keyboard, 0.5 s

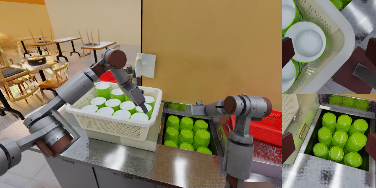R 283 440 563, -1 68 73, 100 0 1, 84. L 0 407 574, 43 90 11, 50 -13 -86, 84. Base. Camera 751, 0 50 87, 100 0 0

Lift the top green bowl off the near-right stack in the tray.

B 24 7 0.0
